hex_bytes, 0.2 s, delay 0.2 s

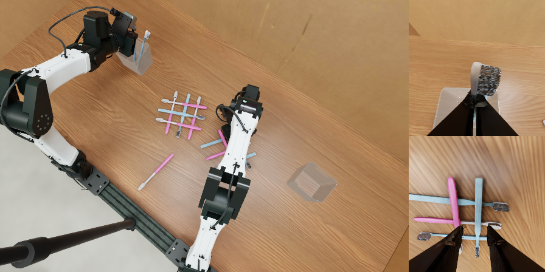R 122 888 231, 1 100 -6, 91 2 42, 30. L -241 791 578, 43 59 68, 84 1 -55, 5. Camera 946, 1 97 26, 100 -1 0

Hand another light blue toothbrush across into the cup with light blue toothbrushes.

8048028007FF809800AFC7CD800821800800800FFF
